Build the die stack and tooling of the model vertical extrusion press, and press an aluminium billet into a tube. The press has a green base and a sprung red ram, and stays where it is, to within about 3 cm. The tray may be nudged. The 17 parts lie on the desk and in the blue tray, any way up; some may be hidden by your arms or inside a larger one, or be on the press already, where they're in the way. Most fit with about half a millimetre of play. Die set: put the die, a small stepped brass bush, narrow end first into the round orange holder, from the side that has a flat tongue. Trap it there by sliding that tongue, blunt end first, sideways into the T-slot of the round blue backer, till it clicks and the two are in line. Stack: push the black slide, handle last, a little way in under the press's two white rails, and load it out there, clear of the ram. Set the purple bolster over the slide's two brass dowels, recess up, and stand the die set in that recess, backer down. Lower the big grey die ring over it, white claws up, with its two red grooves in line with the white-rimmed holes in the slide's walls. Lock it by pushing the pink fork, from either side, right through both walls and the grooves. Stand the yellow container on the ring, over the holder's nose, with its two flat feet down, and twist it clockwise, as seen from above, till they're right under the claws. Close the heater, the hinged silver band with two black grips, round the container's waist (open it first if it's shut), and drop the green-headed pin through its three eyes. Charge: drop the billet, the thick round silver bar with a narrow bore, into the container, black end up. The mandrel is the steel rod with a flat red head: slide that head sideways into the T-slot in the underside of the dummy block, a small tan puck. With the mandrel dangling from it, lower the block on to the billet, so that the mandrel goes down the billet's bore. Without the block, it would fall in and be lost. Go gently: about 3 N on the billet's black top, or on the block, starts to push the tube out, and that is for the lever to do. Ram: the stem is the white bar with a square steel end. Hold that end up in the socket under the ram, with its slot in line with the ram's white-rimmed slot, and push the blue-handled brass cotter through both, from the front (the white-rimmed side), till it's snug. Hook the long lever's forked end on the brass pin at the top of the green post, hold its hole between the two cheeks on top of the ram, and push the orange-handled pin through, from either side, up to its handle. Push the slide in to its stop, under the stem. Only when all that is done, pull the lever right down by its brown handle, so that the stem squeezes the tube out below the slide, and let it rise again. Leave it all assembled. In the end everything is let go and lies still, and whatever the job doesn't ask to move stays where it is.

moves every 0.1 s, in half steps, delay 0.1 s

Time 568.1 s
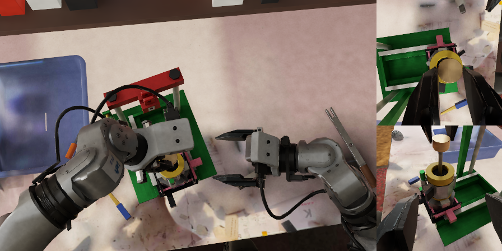C574 R520683288406534506506499600065e586682251 L500681288550587504518494402023e451636251

L500508500
L500506500
L500506500
L500508500
L500506500
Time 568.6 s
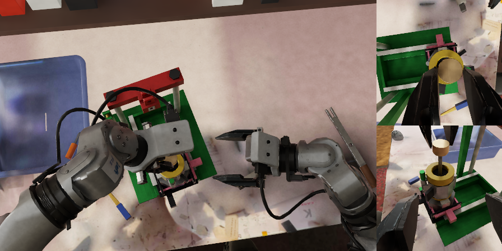C574 R520683288406534506506499600065e586682251 L500682288550587504518494402023e450637251

hold
hold
hold
L500504500
L500508500
L500510498
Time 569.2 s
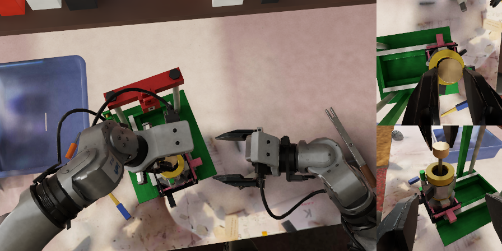C574 R520683288406534506506499600065e586682251 L500683288550587504518494402023e450638251

L500508498
L500508500
L500508500
L500510500
L500508498
